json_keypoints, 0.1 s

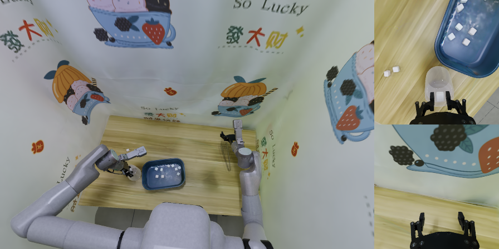R 563 -228 142, 79 14 -60, 17 -99 -1, 70. L 322 324 111, 8 -12 -99, -82 -57 0, 25. Camera 74 -11 1181, 46 3 -89, 6 -100 0
{"right": {"points": [468.4, -244.2, 214.0, 555.4, -183.3, 142.2, 570.4, -272.0, 141.4]}, "left": {"points": [312.4, 338.1, 230.0, 304.0, 311.5, 111.1, 340.8, 336.9, 111.3]}}

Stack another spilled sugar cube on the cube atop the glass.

{"left": {"points": [313.6, 338.9, 254.2, 304.5, 312.2, 135.4, 342.0, 337.8, 135.4]}}
